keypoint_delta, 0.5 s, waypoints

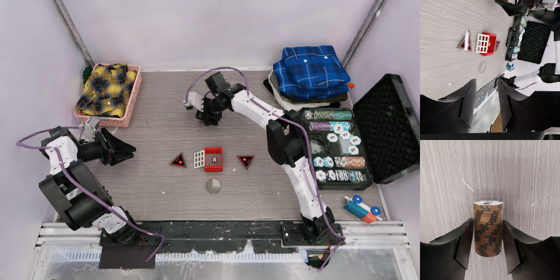R -31 906 627, -59 79 17, 4 -19 98, 39. L -284 796 423, 71 46 53, 44 -88 19, 33. Camera 955, -2 87 50, 100 2 0

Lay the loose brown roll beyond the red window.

R489523499493491498488499474 L500500500502496501498504499
